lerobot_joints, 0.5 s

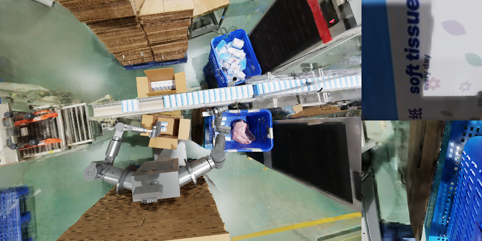R joints 132 -47 -85 -100 37 144 14, 425 -529 372, 2 2 -100, 0 -100 -2, 77. L joints 15 89 25 -84 -84 70 -3, 318 57 210, -8 1 -100, -98 20 8, 55. Camera 336 -214 1592, 4 -1 -100, -10 -99 0
{"right_j1.pos": 131.6, "right_j2.pos": -47.1, "right_j3.pos": -85.0, "right_j4.pos": -100.2, "right_j5.pos": 37.0, "right_j6.pos": 143.6, "right_j7.pos": 14.2, "right_grip.pos": 80, "left_j1.pos": 14.7, "left_j2.pos": 89.0, "left_j3.pos": 25.1, "left_j4.pos": -83.9, "left_j5.pos": -83.5, "left_j6.pos": 70.1, "left_j7.pos": -2.7, "left_grip.pos": 57}

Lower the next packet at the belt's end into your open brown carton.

{"right_j1.pos": 131.6, "right_j2.pos": -47.1, "right_j3.pos": -85.0, "right_j4.pos": -100.2, "right_j5.pos": 37.0, "right_j6.pos": 143.6, "right_j7.pos": 14.2, "right_grip.pos": 80, "left_j1.pos": 17.6, "left_j2.pos": 89.1, "left_j3.pos": 27.6, "left_j4.pos": -82.1, "left_j5.pos": -82.0, "left_j6.pos": 68.0, "left_j7.pos": -1.7, "left_grip.pos": 46}
